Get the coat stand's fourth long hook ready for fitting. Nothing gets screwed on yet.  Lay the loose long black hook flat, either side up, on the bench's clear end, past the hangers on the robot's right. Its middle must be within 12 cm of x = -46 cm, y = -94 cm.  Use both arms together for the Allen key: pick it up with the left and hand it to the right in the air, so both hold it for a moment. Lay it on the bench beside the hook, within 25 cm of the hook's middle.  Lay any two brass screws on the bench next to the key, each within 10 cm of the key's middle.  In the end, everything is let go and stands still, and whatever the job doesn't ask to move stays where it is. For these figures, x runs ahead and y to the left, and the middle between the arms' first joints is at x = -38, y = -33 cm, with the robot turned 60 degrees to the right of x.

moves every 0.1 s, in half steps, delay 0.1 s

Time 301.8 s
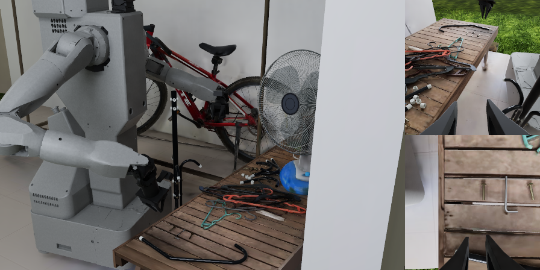C520 R459704601520593531582501443017e344625576 L514671765480528406402500521029e424630849

hold
hold
hold
hold
hold
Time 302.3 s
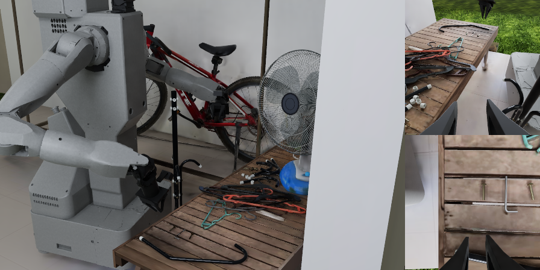C520 R459704601520593531582501443017e344625576 L514671765480528406402500521029e424630849

hold
hold
hold
hold
hold
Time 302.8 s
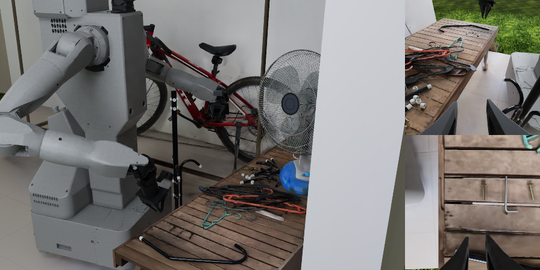C520 R459704601520593531582501443017e344625576 L514671765480528406402500521029e424630849

done
